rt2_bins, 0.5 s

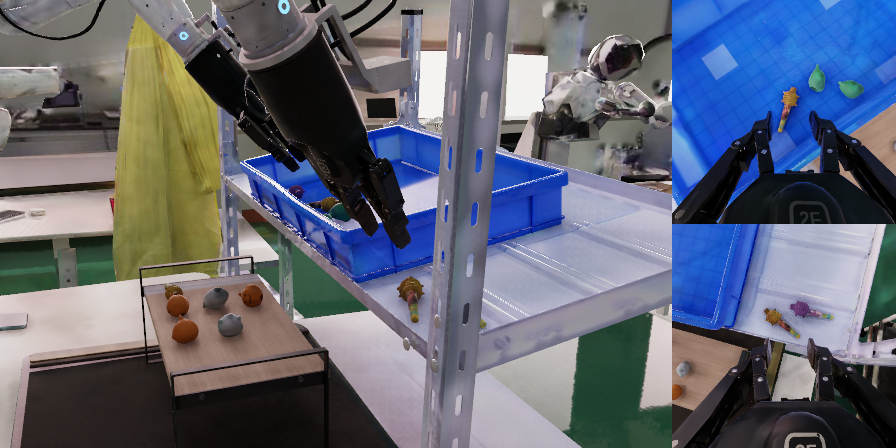R 636 -232 407, 52 20 -83, 31 -95 -3, 43. L 671 229 399, 62 -24 -75, -51 -85 -14, 45. Camera 349 -890 620, 32 91 -27, 94 -33 0

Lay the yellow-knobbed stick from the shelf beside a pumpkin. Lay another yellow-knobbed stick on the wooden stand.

0 133 134 121 120 127 141 141 134 125 121 128 128 128 132
